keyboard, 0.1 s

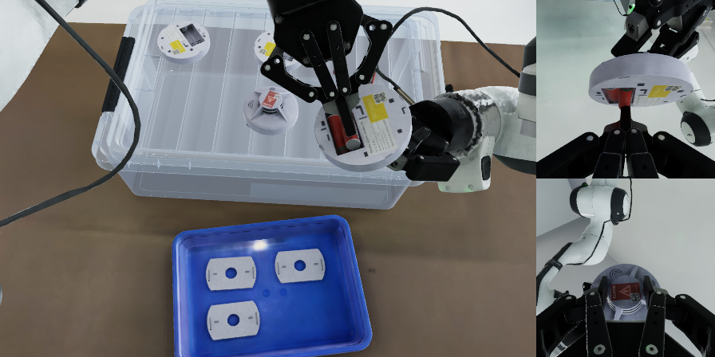R 97 456 303, -76 -45 -46, 56 -11 -82, 45. L 73 399 291, 32 65 -69, 94 -28 17, 0. Camera 910, -1 87 50, 100 1 0

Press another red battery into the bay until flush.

R> f1 x40 L> d1 f2
